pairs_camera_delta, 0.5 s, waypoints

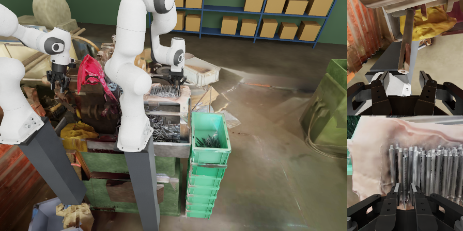R 23 -198 1365, -1 76 65, -99 -9 9, 17. L -672 -156 1148, -30 88 38, 94 35 -6, 50. Camera 1117, 1 -76 -65

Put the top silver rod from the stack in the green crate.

R: position x=+0 y=-5 z=-3 rotation rx=+0.4 ry=+0.2 rz=-0.1 grip=-17 | L: rotation rx=+0.1 ry=+0.0 rz=+0.0
